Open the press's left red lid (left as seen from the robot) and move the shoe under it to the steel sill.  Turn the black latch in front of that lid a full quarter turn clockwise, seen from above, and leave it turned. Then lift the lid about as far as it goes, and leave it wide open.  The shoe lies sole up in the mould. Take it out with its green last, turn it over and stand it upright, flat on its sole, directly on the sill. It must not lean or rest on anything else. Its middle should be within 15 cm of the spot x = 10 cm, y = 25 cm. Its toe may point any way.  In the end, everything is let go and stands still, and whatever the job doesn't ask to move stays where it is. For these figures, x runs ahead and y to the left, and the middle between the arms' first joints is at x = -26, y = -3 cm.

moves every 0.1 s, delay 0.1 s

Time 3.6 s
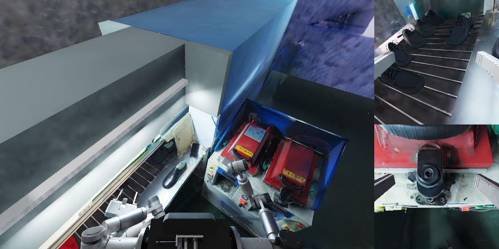C547 R592760390537581545578499438092e601745323 L403773350502535594595530487092e462734306

R507510508492498508500e493497503
R502504503497499504500e497498501
hold
hold
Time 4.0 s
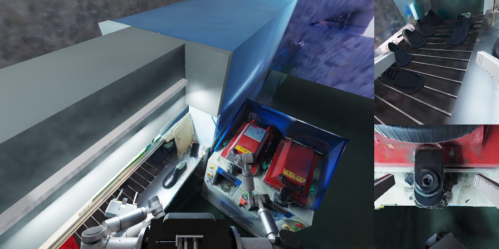C547 R595763393528588538579501439092e598744324 L403773350502535594595530487092e462734306

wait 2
R501505503499500500494
R502510506499500501494
R502511508499500501491
R502512507498500501494
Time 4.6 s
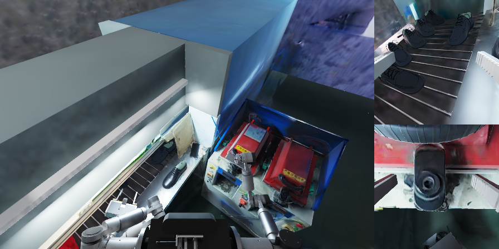C547 R596765395528589537580500439085e598744324 L403773350502535594595530487092e462734306

R503512507
R502506504
R502507504499501501494e494501499
R502510506498501501494e494501499
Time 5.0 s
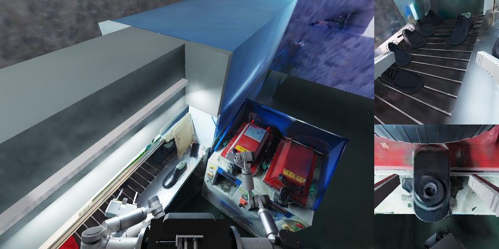C547 R596769397527590535580500439079e598745324 L403773350502535594595530487092e462734306

R501512507498500501491
R502511507499500501494
R503512507499500501500
R502507504
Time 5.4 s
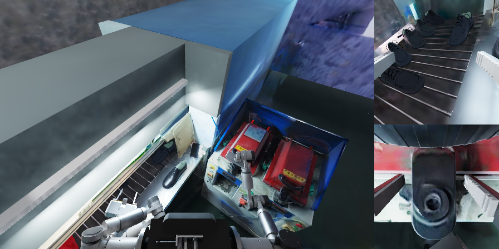C547 R597775401525591533579500439069e597745323 L403773350502535594595530487092e462734306

R501502501500500501494
R500500500500500500494
R500500500500500500488
R500499500500500500488
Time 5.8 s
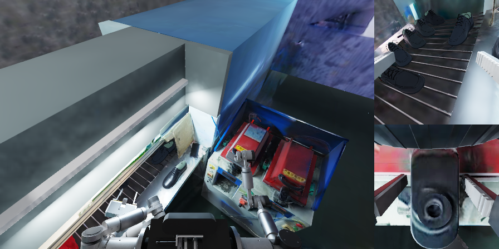C547 R598775401525591532579500439058e597745323 L403773350502535594595530487092e462734306

R500500500500500500488
R500500500500500500488
R500500500500500500488
R500500501500500500488
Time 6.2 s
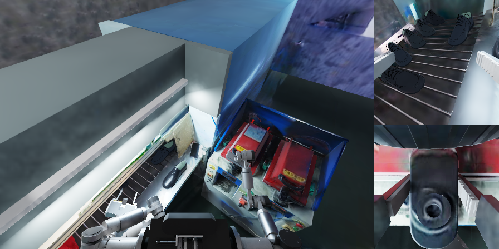C547 R598775401525591532579500439046e597745323 L403773350502535594595530487092e462734306

R500500501500500500494
R500500500500500500494
R500500499502503501494
R501499499503507502504
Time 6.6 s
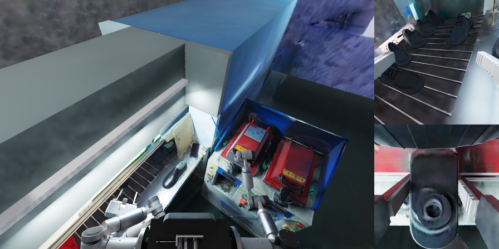C547 R598775401525591533579500438046e597745323 L403773350502535594595530487092e462734306

R502500499505512503500
R502500498506514504500
R502500497507516505500e489508492
R502500497508518505500e487508491
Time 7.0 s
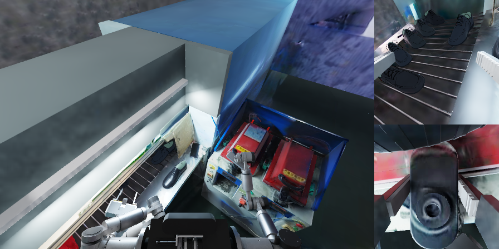C547 R599775400527590536566510425046e595747321 L403773350502535594595530487092e462734306

R502500497508518505500
R502500496508517505500
R502500496507517506500
R502500496506517507504
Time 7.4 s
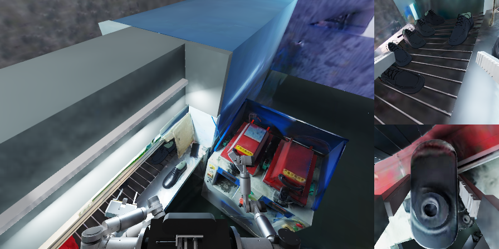C547 R599775399529588539547522415048e591750318 L403773350502535594595530487092e462734306

R501500496505517508500
R501500496505517508500
R501500495505518508500
R500501496505517507500
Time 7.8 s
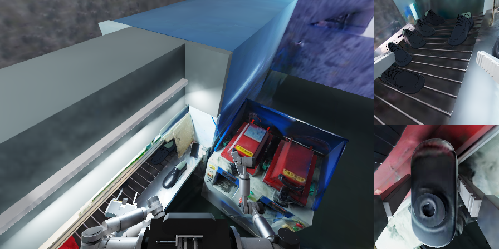C547 R600775397529588538521533408049e588751316 L403773350502535594595530487092e462734306

R500500496504517508504
R499500495503517509500
R499500496503518510500
R498501496502518510500
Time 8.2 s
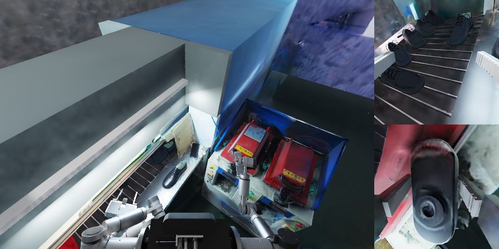C547 R600775396528589536497538408050e584751316 L403773350502535594595530487092e462734306

R498501495502519510500
R498500496502520510500
R498500496501519509500
R497500496500516508500
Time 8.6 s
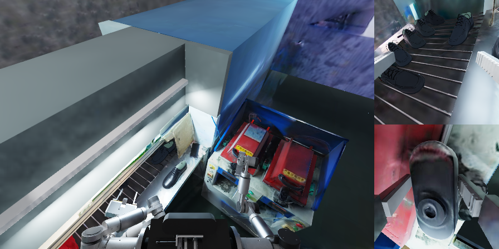C547 R600775394525592530465538414050e581748318 L403773350502535594595530487092e462734306

R497500497500515508500
R497500497500514507500
R497500497500512506500
R498500498500511505500
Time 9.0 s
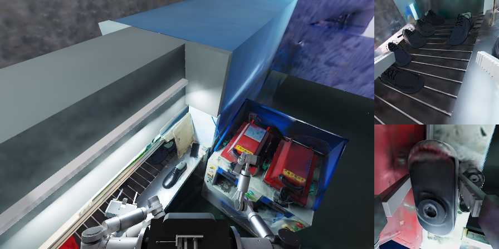C547 R599775392521594526445533424050e579746319 L403773350502535594595530487092e462734306

R498501498501510504500
R498501498501510503500
R498500499501506502514
R499499500501502501512
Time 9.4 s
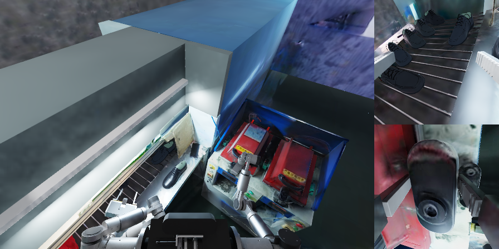C547 R599775391520595524435531431052e578745320 L403773350502535594595530487092e462734306

R500500500500500500507
hold
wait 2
R498494499501499498500
R497489498502497497500
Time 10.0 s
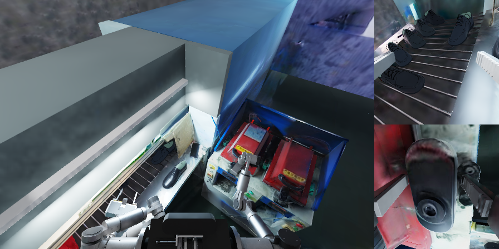C547 R598775391520595525434532431062e577745319 L403773350502535594595530487092e462734306

R496487497503496497500
R496487497503497496500
R496487497503497496500
R497487497503497496500
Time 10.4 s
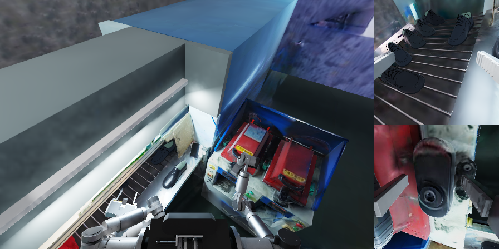C547 R597769390523593530439538430062e576746318 L403773350502535594595530487092e462734306

R498491498502498497500
R498490500507496495500
R498487502512495492500
R499492504514496491500
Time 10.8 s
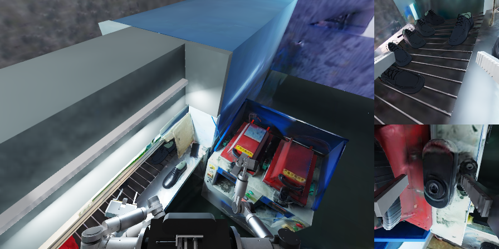C547 R596764390529586541448551432062e575750313 L403773350502535594595530487092e462734306

R500496506515496491500
R501497506515497491500
R501497506515497492500
R500499503509498495500
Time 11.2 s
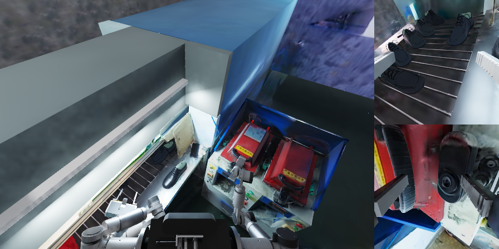C547 R596761393537570561459571443062e576759302 L403773350502535594595530487092e462734306

R500500502508498496500
R501497505510498494500
R501499504509498494500
R501498503509498495500
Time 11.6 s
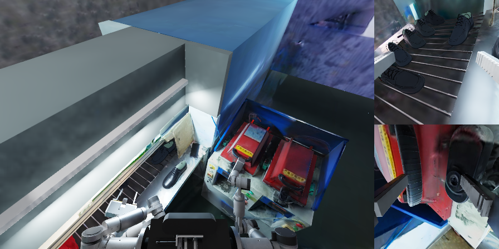C547 R596761395540558571466581452062e579764293 L403773350502535594595530487092e462734306

R501498503509498495500
R501499503508498495500
R501499502506499496500
R501499502506499496500
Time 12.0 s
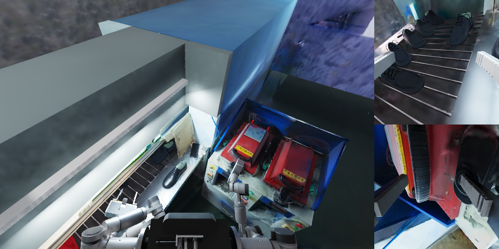C547 R596760396542547578473588462062e584768285 L403773350502535594595530487092e462734306

R501498503507498496500
R501499502506498496500
R501499503507499496500
R501499502506499497500
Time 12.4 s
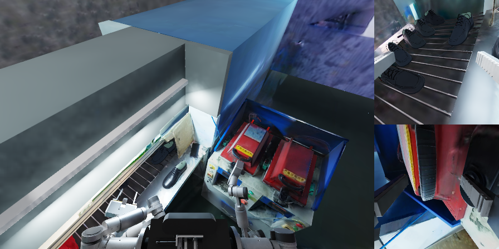C547 R596759397542537583478593470062e587769280 L403773350502535594595530487092e462734306

R501499502505499497500
R500499503506499496500
R500498503507498496500
R501498502507498496500
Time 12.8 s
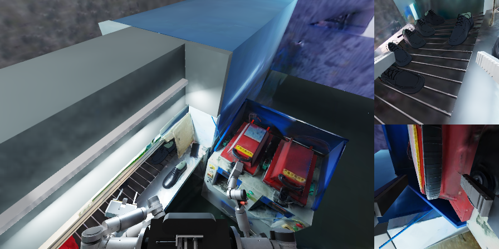C547 R596758399542526587484597479062e591771276 L403773350502535594595530487092e462734306

R501499501505499496500
hold
hold
hold
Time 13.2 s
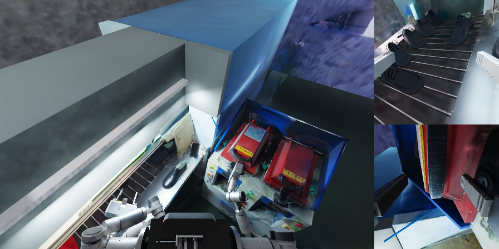C547 R597757399542520588487598484062e593771274 L403773350502535594595530487092e462734306

hold
R503501506501500500485
R506502511502500499485
R506502513502500498493
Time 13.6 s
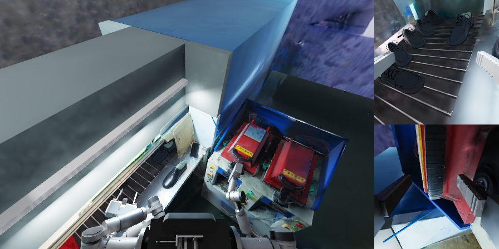C547 R598758401542519589488598485047e594771274 L403773350502535594595530487092e462734306

R506502513
R506502512502500499500
R506502512
R506502513502500498500
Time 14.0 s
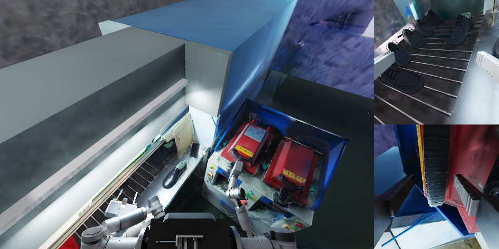C547 R600760406542516589490599487047e596771277 L403773350502535594595530487092e462734306

R506501513502500498500
R504501508
R502500503501500500460
R500500500500500500460
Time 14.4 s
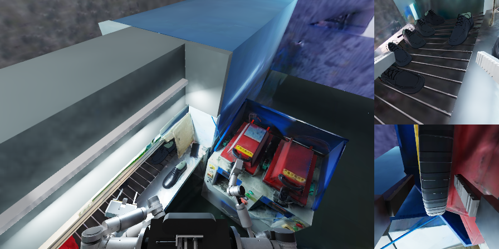C547 R602760410543514589491599489036e597770279 L403773350502535594595530487092e462734306

R500500500500500500465
R500500500500500500475
R500500500500500500475
R500499500500500499475
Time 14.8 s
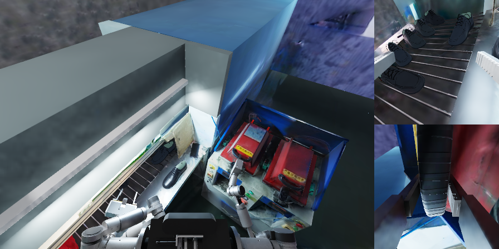C547 R602760410543514589491599489026e597770279 L403773350502535594595530487092e462734306

R500498500
R501497500
R501496501499500500490
R500496501
R500494501499500501490
R501493501
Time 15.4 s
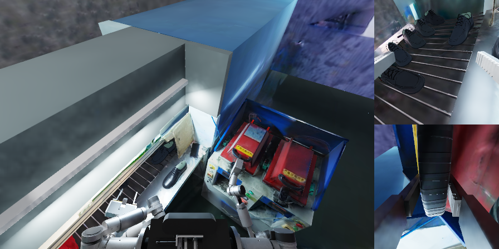C547 R602760410543517589490598486026e597770280 L403773350502535594595530487092e462734306

R501492501
R501490501499500500490
R501489501
R501487502500500500490
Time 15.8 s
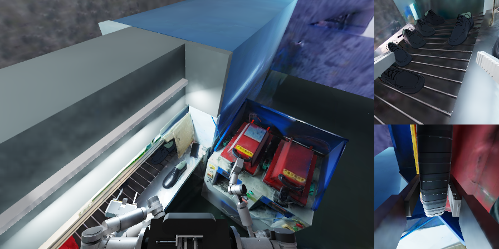C547 R602760410542520588488598484026e597770282 L403773350502535594595530487092e462734306

R501486502499500500490
R502484502
R502483502499500500490
R502482502499500501490
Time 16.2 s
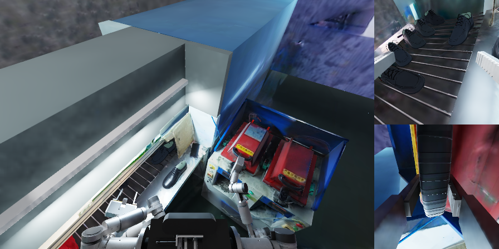C547 R602757410542524588486597481026e596769285 L403773350502535594595530487092e462734306

R502481503499500501490
R502482503499500500490
R502482503499500500490
R501482503499499500490
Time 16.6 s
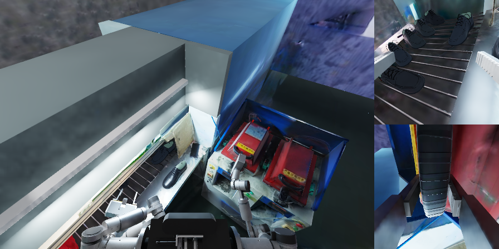C547 R602751411542529586483596477026e595767290 L403773350502535594595530487092e462734306

R502481504499499501490
R503481504
R502481504499500500490
R502481504499500500490
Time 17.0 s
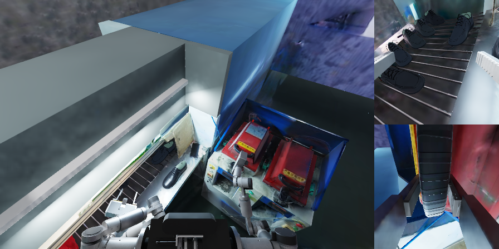C547 R603747411540532586481594473026e594765294 L403773350502535594595530487092e462734306

R503480504500500501490
R503481505500500501490
R503481505499500500490
R503481505499500501490
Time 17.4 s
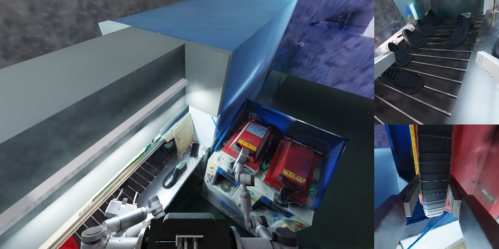C547 R604742412540536584478593470026e592762300 L403773350502535594595530487092e462734306

R502482505
R503482506500499500490
R503481506499499501490
R504481506
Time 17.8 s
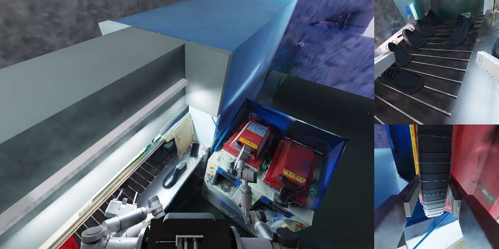C547 R604737413539540583476591467026e591759306 L403773350502535594595530487092e462734306

R504482506500500500490
R503482506499500501490
R503482506499500501490
R500500500500500500490
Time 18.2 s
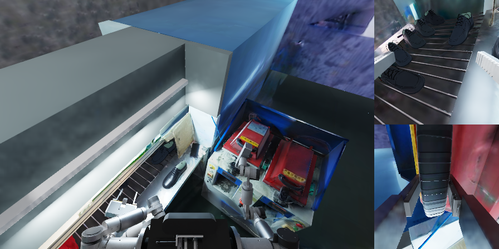C547 R605734414537545581473589463026e590756310 L403773350502535594595530487092e462734306

R500500500500500500490
R503502499
R501502499
hold
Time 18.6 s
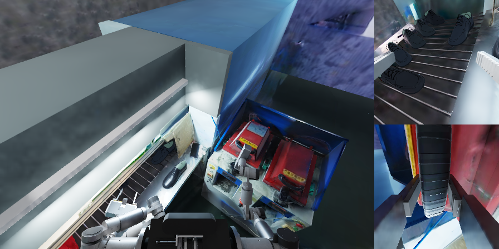C547 R604738412537547580472588462026e590756310 L403773350502535594595530487092e462734306

hold
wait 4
R501500500500500499514
R501500500500500499511
R501499500500500500509
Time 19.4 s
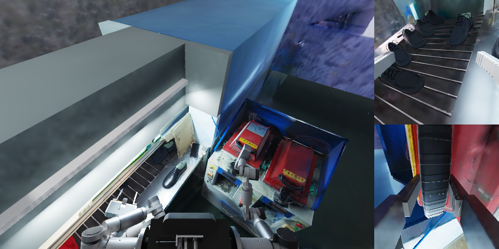C547 R605738412538546580473588462038e590757310 L403773350502535594595530487092e462734306

hold
hold
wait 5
R499499501504500498504
R498498502507499495500
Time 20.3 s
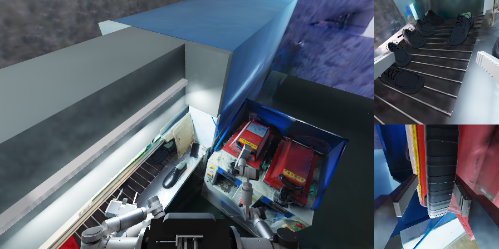C547 R605737413538544581473589464040e591758308 L403773350502535594595530487092e462734306

R499499502508499494506
R499499502509499495505
R499500501505500497460
R500502500500500499460
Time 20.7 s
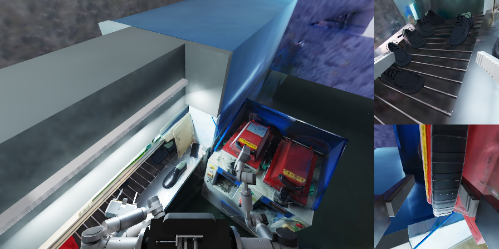C547 R604738413540533585480594473036e593761302 L403773350502535594595530487092e462734306

R500500500500500500464
R500497501501500500475
R500497501501500500475
R500497501501500500475
R500496501
R500495501
R501494502
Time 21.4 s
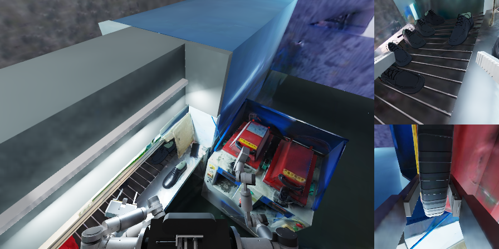C547 R604739413540535585480594471026e593762302 L403773350502535594595530487092e462734306

R501493502500500500490
R501491503
R502490503500500500490
R502490503
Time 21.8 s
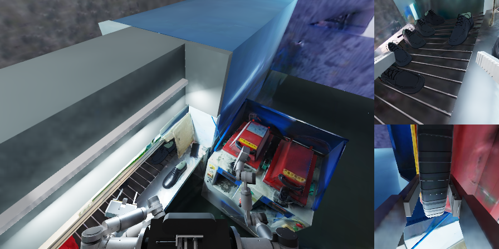C547 R604738413540537584478593470026e593761304 L403773350502535594595530487092e462734306

R501489504500499500490
R502488504500499501490
R502486504500500500490
R502486505499500500490
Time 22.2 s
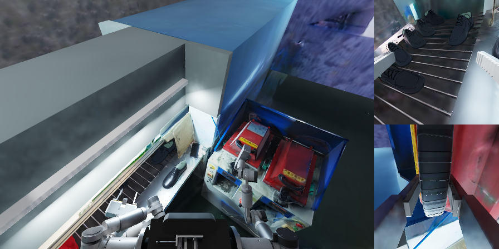C547 R604736414539540583476592467026e592758307 L403773350502535594595530487092e462734306

R503485505
R503484505500500501490
R503483506499500501490
R503483506499500501490
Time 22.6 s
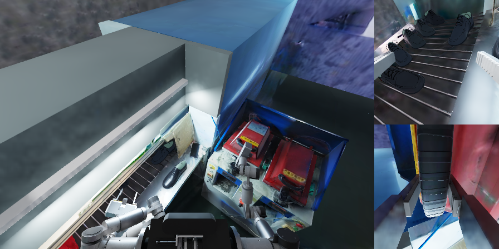C547 R605732415538543582475590465026e591755312 L403773350502535594595530487092e462734306

R503483506
R503484506500499501490
R503484506499499501490
R504483506499500501490
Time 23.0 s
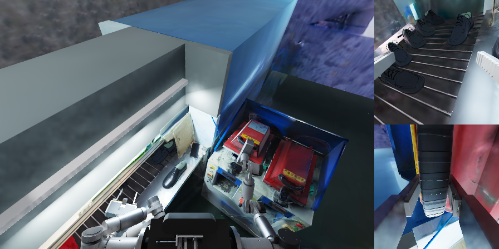C547 R606727416537546581472588462026e590750317 L403773350502535594595530487092e462734306

R504484506
R500500500500500500490
R500500500500500500490
hold
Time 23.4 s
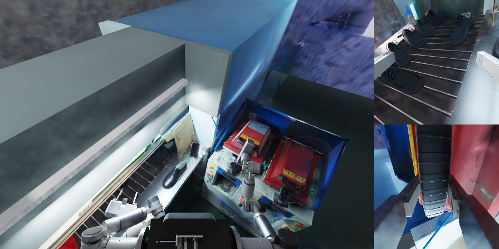C547 R606729415536549580470587460026e590750318 L403773350502535594595530487092e462734306

hold
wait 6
R500500500500500500514
R500500500500500500512
R500499500500500500509
